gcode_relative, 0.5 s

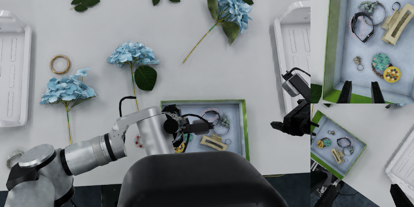R 261 -339 266, 22 24 -95, 57 -82 -7, 87. L 273 -61 95, 17 -31 -94, -99 -6 -16, 31. Camera 166 13 1055, 18 -1 -98, -6 -100 0

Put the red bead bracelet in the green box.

T1 G91 G1 X0.0 Y0.0 Z0.0 A0.0 B0.0 C0.0 S87.6
T2 G91 G1 X-7.5 Y18.7 Z15.5 A-0.6 B3.4 C-3.1 S24.1
